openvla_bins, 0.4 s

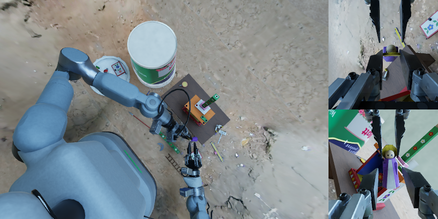R 147 184 891, -3 -99 13, 67 -12 -73, 33. L 130 151 880, 66 55 52, -67 11 73, 21. Camera 1205, 0 -14 -99

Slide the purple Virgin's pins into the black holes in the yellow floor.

128 120 129 128 128 128 80 128 128 128 128 128 128 0
